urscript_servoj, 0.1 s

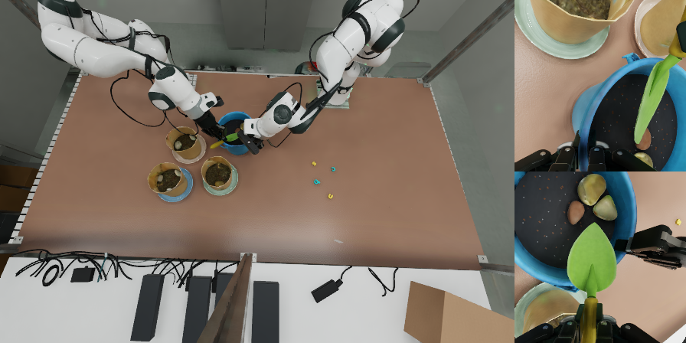R joints -53 49 94 -132 -63 141 -86, 457 -134 247, 20 42 -88, 24 85 46, 17. L joints -24 28 -24 -105 -18 139 9, 424 -21 166, -14 -40 -91, -64 -67 39, 12. Camera 875 27 1047, -31 0 -95, -3 100 1
servoj([-0.9215, 0.8570, 1.6334, -2.2999, -1.1046, 2.4632, -1.4949]) # right
rq_move(207) # right
servoj([-0.4185, 0.4895, -0.4165, -1.8364, -0.3112, 2.4294, 0.1593]) # left
rq_move(221) # left

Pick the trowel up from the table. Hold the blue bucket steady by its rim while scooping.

servoj([-0.8713, 0.8726, 1.5874, -2.2761, -1.1060, 2.4492, -1.5577]) # right
rq_move(255) # right
servoj([-0.4393, 0.4887, -0.4000, -1.8386, -0.2858, 2.4127, 0.1175]) # left
rq_move(255) # left
